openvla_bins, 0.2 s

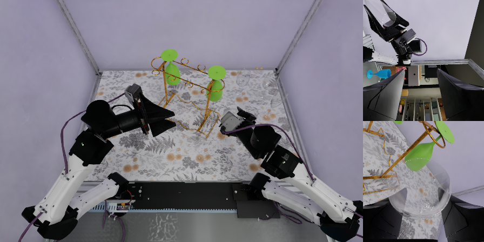R 197 -28 750, -42 -71 57, 59 -68 -42, 53. L -33 -9 578, 93 -32 15, -3 -50 -87, 55. Camera 940, -1 -50 -86

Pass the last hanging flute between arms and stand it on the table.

138 120 142 120 127 145 113 128 128 128 129 128 128 154
